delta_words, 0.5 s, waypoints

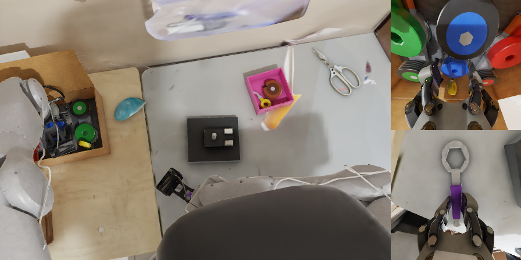R 14 1082 57, -10 99 7, 58 0 81, 23. L -401 1046 277, -4 100 7, -91 -1 -41, 61. Camera 1088, 0 97 23, 100 0 0

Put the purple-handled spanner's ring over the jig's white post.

R right 1 up 22 near 1 tipaway 0 close 23 L right 0 tipaway 0 close 41
